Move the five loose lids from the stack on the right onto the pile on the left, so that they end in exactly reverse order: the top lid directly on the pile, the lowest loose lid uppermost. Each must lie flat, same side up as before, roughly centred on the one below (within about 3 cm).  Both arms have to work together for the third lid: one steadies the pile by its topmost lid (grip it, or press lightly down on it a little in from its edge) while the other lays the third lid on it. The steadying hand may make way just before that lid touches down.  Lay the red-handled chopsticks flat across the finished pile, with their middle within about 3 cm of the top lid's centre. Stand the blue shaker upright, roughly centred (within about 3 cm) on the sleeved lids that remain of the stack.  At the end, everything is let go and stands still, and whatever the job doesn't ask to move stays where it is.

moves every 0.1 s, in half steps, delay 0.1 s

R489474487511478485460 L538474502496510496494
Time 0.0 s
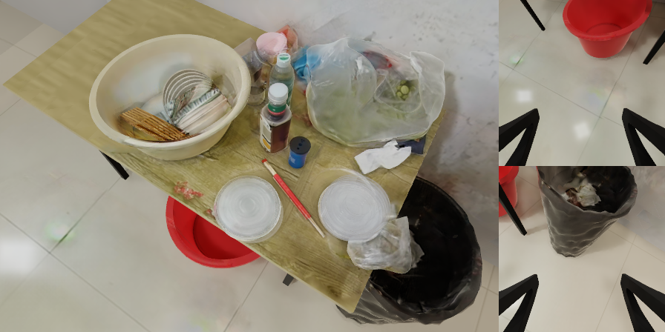C563 R598703212516567573598479498089e583648095 L454705217489569571598521496089e461649101

R475444475522454469460 L572446504492518490493
R470438461526442461461 L609418513491526486495
R476452453522444461482 L617406517489528484500
R474446457524444461500 L621404516489528484500
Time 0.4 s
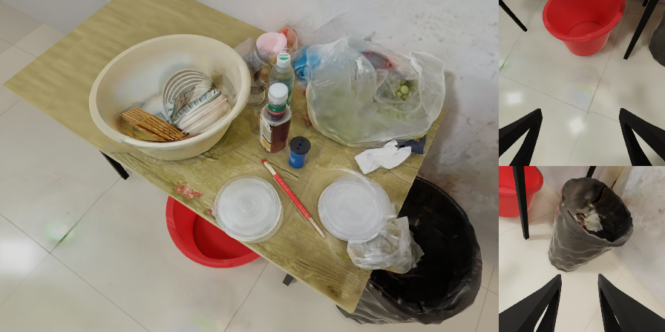C563 R594691209504553585589459521037e594646084 L469695216501575566597514482082e459647103

R466440462524442461500 L617404516489528484500
R466442462524444463500 L621404514489528484500
R470442461524444463500 L625402514489528484500
R472440461526444461500 L627398516491530484500
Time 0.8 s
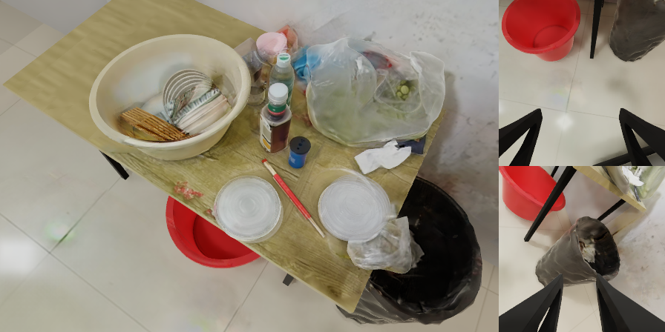C563 R587679201481539590561433542036e608636075 L492678217520580556593503463082e460641114

R470438461526444461500 L625400516489530483500
R470438461526444463500 L623404512487528485500
R468438461526444463500 L625404510487528485500
R468438461526444463500 L634416488491524486500
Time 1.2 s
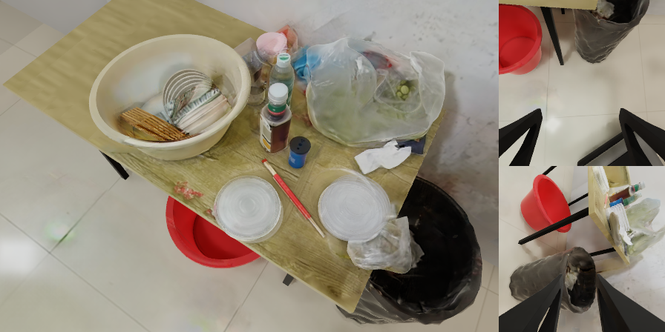C563 R582666194455531584522413545036e619624073 L516660219539582543583490445082e466631127

R466438460526442463500 L635430467493520488500
R468438459526442463500 L621468442494512492500
R468436461526444465500 L601486435498504496500
R481456481517466479500 L556500459
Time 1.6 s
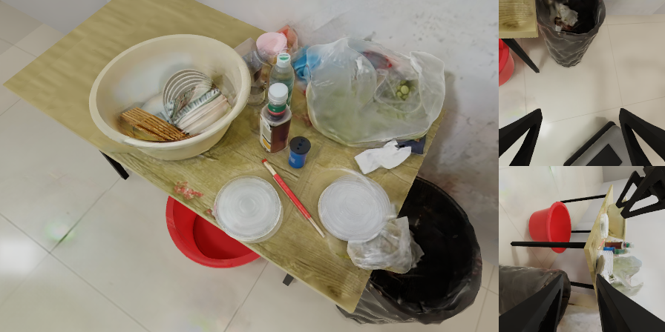C563 R576655186433533566483406530036e625612075 L540648212547581535576483437082e478627133

R492480496508488494500 L523504483
R494498498
R494504496
R494502496
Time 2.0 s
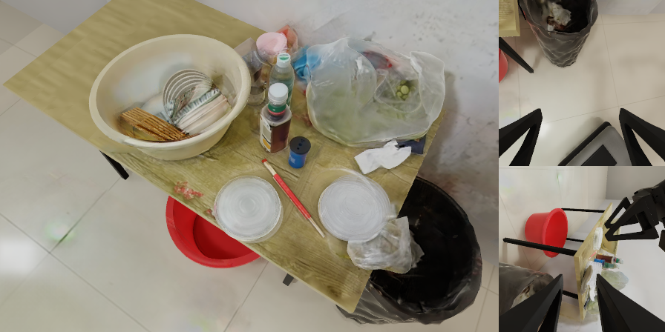C563 R575650185429535562473406522036e626608077 L546649208548581534575482437082e482629131

R494500496
hold
hold
hold
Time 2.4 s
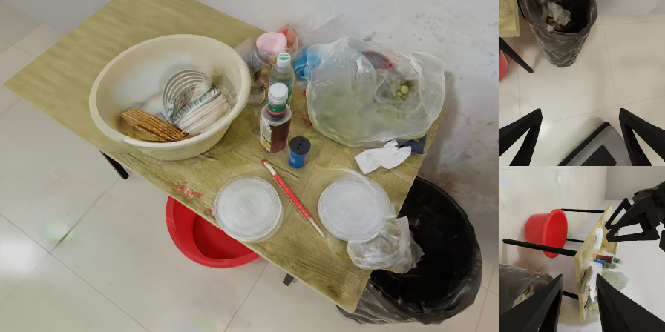C563 R575650185429534562474406522036e626608078 L546649208548581534575482436082e482629131

B505500500
B510501500
B514501500
B518501500
B519501501
B519501500
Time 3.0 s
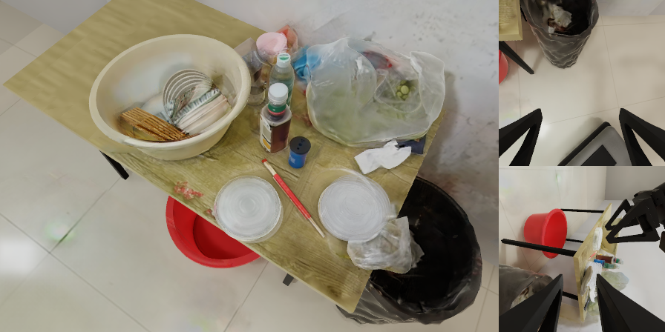C563 R574650188429534561474406522036e626608080 L546649211548581534575482437082e482629134

B519502500
B519502500
B519502500
B520502500
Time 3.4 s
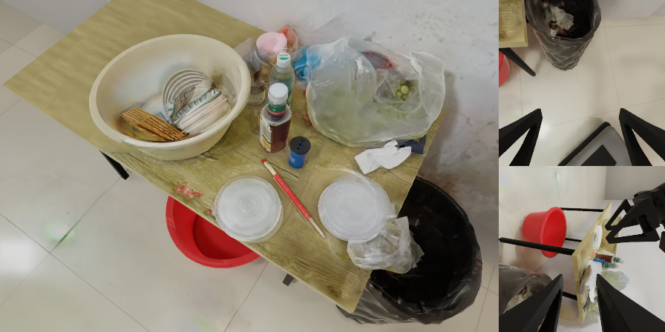C563 R574650192429534561474406522036e627608085 L546649216548581534575482437082e483629139

B520501500
B520501500
B520501500
B519502500
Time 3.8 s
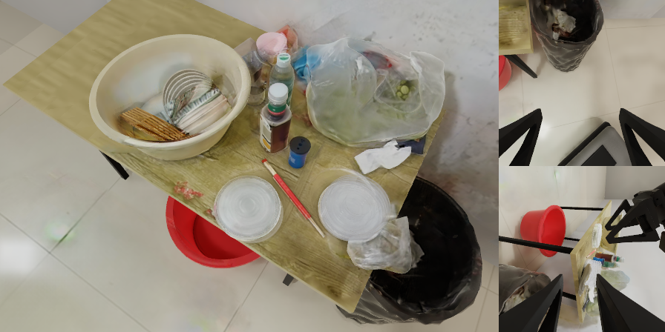C563 R575650198429534561474406522036e627608090 L546649221548581534575482437082e483629144

B519502500
B519502500
B519502500
B520502500
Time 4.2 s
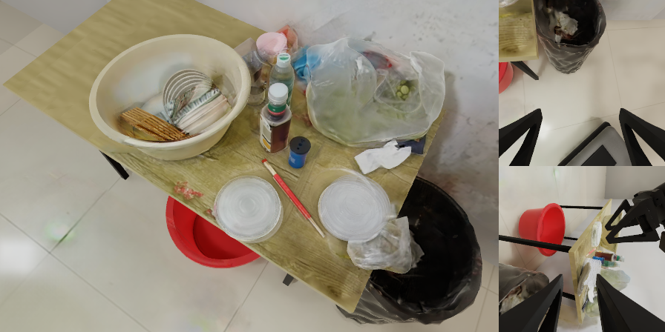C563 R574650202429534561474406522036e627608095 L546649226548581534575482437082e483629149

B520502500
B520501500
B519501500
B519501500
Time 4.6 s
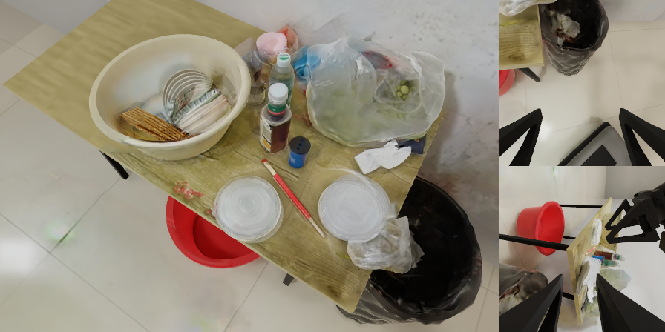C563 R574650207429534561474406522036e627608100 L546649231548581534575482437082e483629154

B519502500
B519502500
B520502500
B520502500
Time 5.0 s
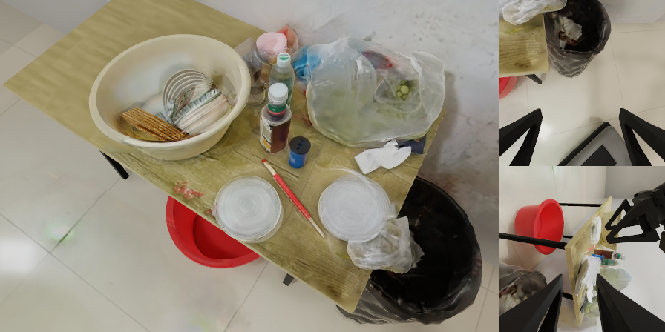C563 R575650212429534561474406522036e627608105 L546649236548581534575482437082e483629159

B520501500
B519501500
B519501500
B519502500
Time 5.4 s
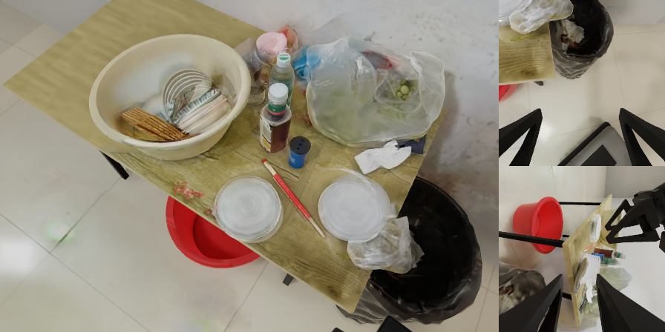C563 R575650217429534561474406522036e627608110 L546649241548581534575482437082e483629164

B519502500
B519502500
B519502500
B520502500
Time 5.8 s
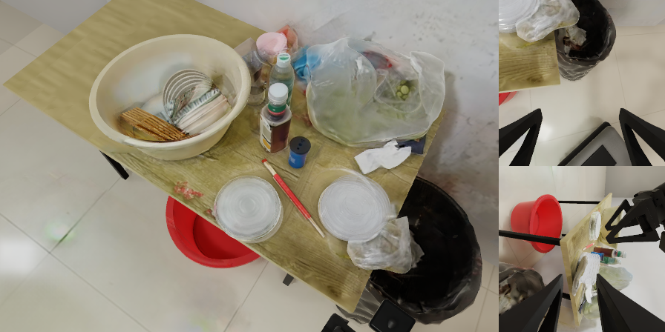C563 R575650222429534561474406522036e627608115 L546649246548581534575482437082e483629169

B520501500
B520501500
B520501500
B519502500
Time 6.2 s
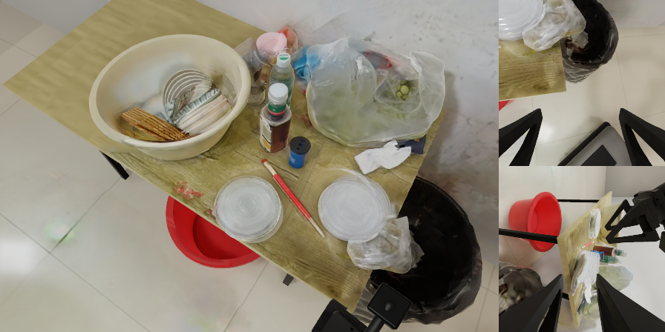C563 R575650227429534561474406522036e627608120 L546649251548581534575482437082e483629174

B519502500
B519502500
B519502500
B519501500
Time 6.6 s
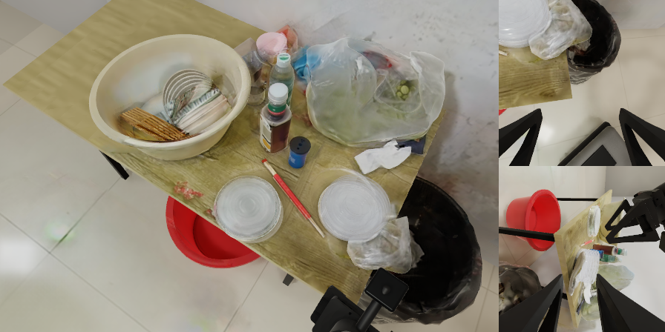C563 R575650232429534561474406522036e627608125 L546649256548581534575482437082e483629179

B519501500
B520501500
B520502500
B520502500
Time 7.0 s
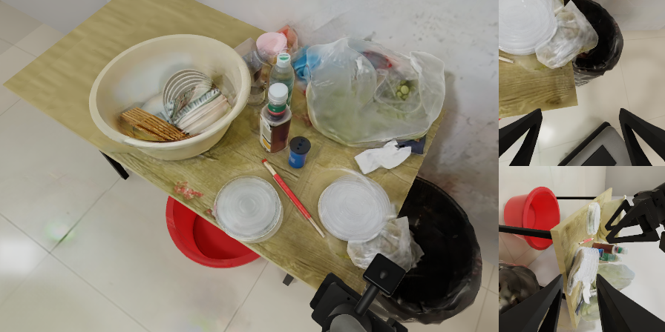C563 R575650237429534561474406522036e627608130 L546649261548581534575482437082e483629184

B520502500
B519502500
B519502500
B519502500
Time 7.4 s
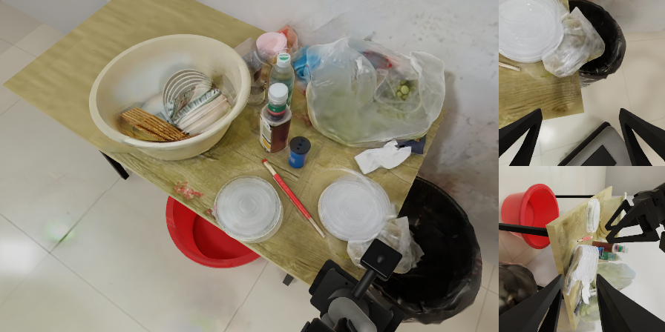C563 R575650242429534561474406522036e627608135 L546649266548581534575482437082e483629189

B519501500
B519501500
B519501500
B519502500
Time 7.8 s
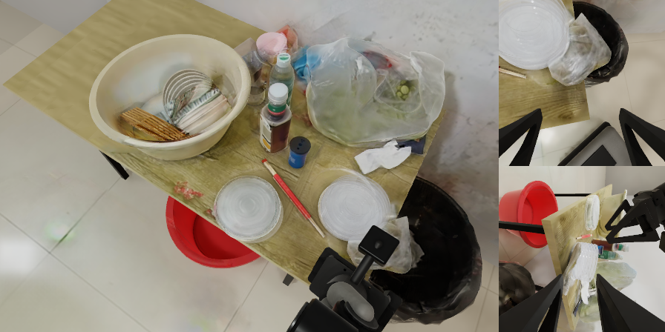C563 R575650247429534561474406522036e627608140 L546649271548581534575482437082e483629193

B520502500
B520502500
B520502500
B520501500
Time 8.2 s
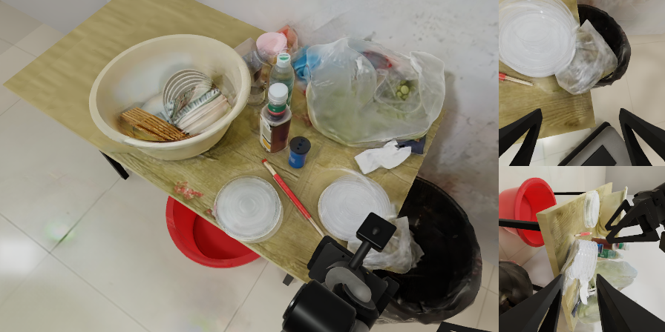C563 R575650252429534561474406522036e627608145 L546649276548581534575482437082e483629198

B519501500
B519501500
B519502500
B519502500
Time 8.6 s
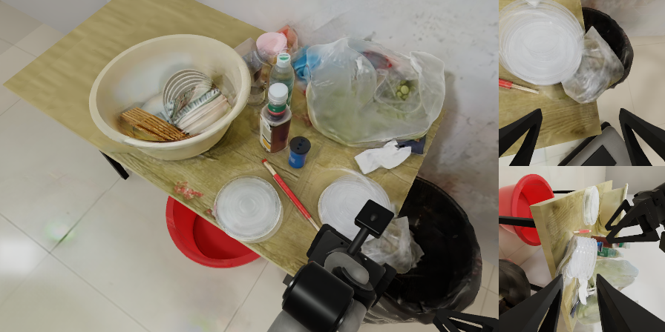C563 R575650257429534561474406522036e627608150 L546649281548581534575482437082e483629203

B519502500
B519502500
B520502500
B520502500
